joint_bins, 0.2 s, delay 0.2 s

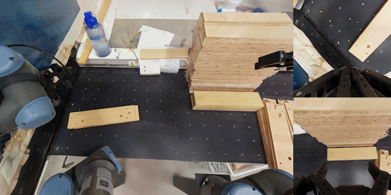R joints -73 -55 -112 -76 81 15, 379 -364 423, 48 -2 -87, -1 -100 1, 88. L joints -53 -59 -132 -61 94 81, 340 418 236, 20 24 -95, -66 -69 -31, 0. Camera 78 4 742, 48 4 -87, 5 -100 -1

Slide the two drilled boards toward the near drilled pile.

128 128 128 128 128 128 255 127 123 125 133 134 136 0
